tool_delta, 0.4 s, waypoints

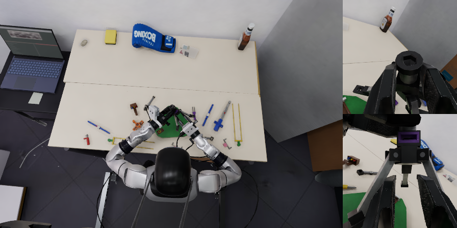R 58 933 318, -61 0 79, 75 -34 57, 24. L 18 885 341, 73 0 69, 59 -52 -62, 24. Camera 1079, 1 94 33, 100 -1 0

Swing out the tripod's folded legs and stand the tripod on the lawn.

R501501501500500500513 L499501500499500500476
